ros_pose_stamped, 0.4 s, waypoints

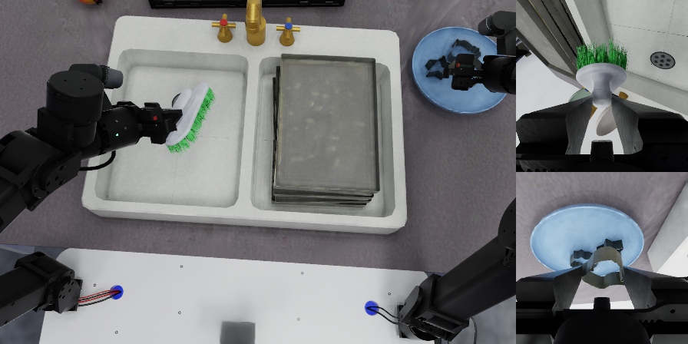R 444 -401 98, 54 9 -84, -4 100 8, 52. L 284 125 172, 57 -57 -60, 25 81 -54, 23. Camera -14 -32 816, 31 2 -95, 7 -100 1
right_pose: {position: {x: 0.4440, y: -0.4005, z: 0.0978}, orientation: {x: -0.010, y: 0.958, z: 0.043, w: 0.283}}
right_gripper: {position: 0.0520}
left_pose: {position: {x: 0.2837, y: 0.1252, z: 0.1722}, orientation: {x: 0.025, y: 0.893, z: -0.311, w: 0.325}}
left_gripper: {position: 0.0227}

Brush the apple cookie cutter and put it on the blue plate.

right_pose: {position: {x: 0.4593, y: -0.4378, z: 0.0346}, orientation: {x: 0.036, y: 0.972, z: -0.012, w: 0.233}}
right_gripper: {position: 0.0115}
left_pose: {position: {x: 0.2991, y: 0.1470, z: 0.1591}, orientation: {x: 0.155, y: 0.898, z: -0.135, w: 0.390}}
left_gripper: {position: 0.0000}
